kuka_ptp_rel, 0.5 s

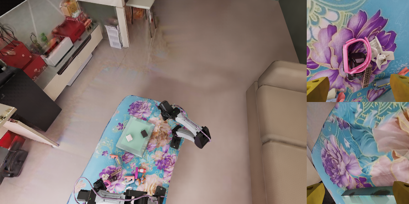R joints -27 44 36 -46 7 98, 187 -368 132, 46 -37 -80, -65 48 -59, 74. L joints 16 106 80 -57 20 -41, 369 293 90, 21 -30 -93, 79 -51 34, 69. Camera 32 241 1269, 19 -50 -84, -94 -35 0

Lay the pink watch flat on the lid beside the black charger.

R: GRIP(73.8)
L: PTP_REL {A1 -0.15, A2 2.17, A3 2.72, A4 -3.92, A5 -0.64, A6 -7.33}
L: GRIP(77.5)
